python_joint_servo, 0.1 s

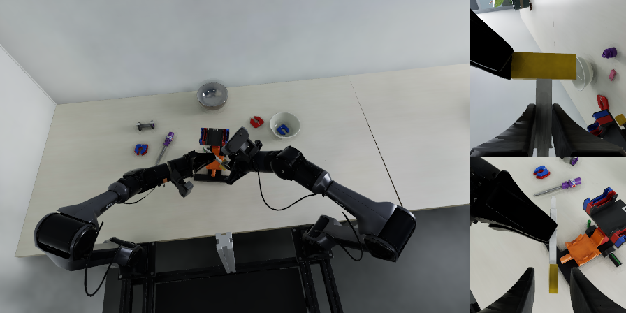R joints 46 66 -51 17 34 -14, 219 -39 272, 41 60 -68, 77 -64 -10, 28. L joints -24 80 -30 66 -51 59, 247 20 248, 35 -91 -22, 11 28 -95, 13. Camera -156 -33 998, 47 -3 -88, -9 -100 -1
right.servo_j([0.808, 1.144, -0.899, 0.298, 0.598, -0.252])
right.gripper.move(0.028)
left.servo_j([-0.426, 1.390, -0.528, 1.149, -0.895, 1.037])
left.gripper.move(0.013)

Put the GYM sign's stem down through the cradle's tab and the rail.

right.servo_j([0.821, 1.186, -0.878, 0.303, 0.546, -0.264])
left.gripper.move(0.000)
